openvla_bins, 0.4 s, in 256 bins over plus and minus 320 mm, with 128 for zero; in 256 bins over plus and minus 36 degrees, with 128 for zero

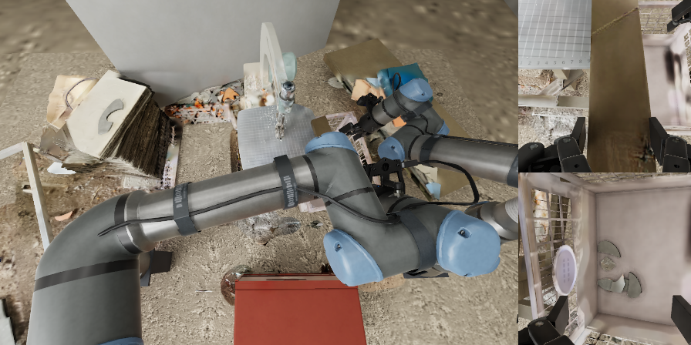R 364 -143 884, -35 32 88, 92 -4 38, 87. L 227 45 563, -11 -16 98, 98 -17 8, 56. Camera 1143, 1 -38 -92

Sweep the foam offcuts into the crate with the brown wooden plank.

128 128 128 128 128 128 253 90 163 93 126 134 143 48
